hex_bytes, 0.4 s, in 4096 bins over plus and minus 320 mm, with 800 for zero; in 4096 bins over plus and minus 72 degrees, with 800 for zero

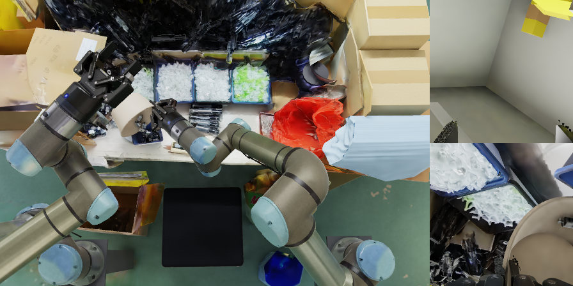R -219 1231 510, -62 40 68, -56 38 -74, 6. L -187 707 410, 67 -16 73, -67 29 68, 87. Camera 1396, 0 96 29, 100 0 0

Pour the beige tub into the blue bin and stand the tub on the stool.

80A8047DD8257BA7FEFFF800800800800800800000
